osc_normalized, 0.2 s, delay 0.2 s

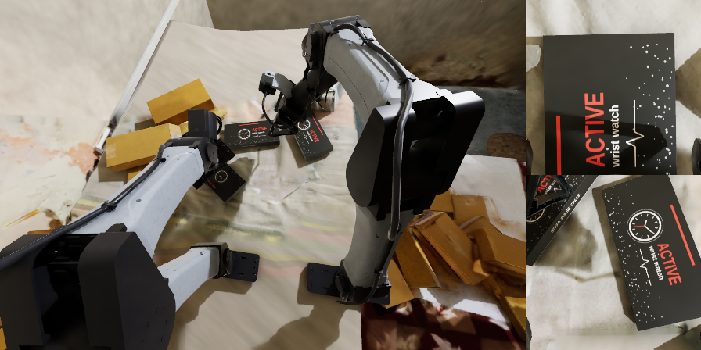R 390 58 140, -13 61 -78, 98 -4 -19, 98. L 271 255 50, 26 33 -91, 79 -61 1, 98. Camera 64 19 565, 35 12 -93, 13 -99 -8

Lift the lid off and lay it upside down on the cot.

[0.000, 0.000, 0.000, 0.000, 0.000, 0.000, -1.00, -0.005, 0.004, -0.038, -0.017, -0.004, -0.009, -1.00]
